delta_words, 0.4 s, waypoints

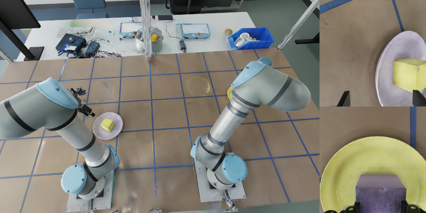R 593 992 683, -1 100 1, 100 1 7, 51. L -453 971 491, 53 81 -25, 73 -58 -35, 88. Camera 1038, 0 87 50, 100 0 0

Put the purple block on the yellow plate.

R up 10 open 37 L close 40
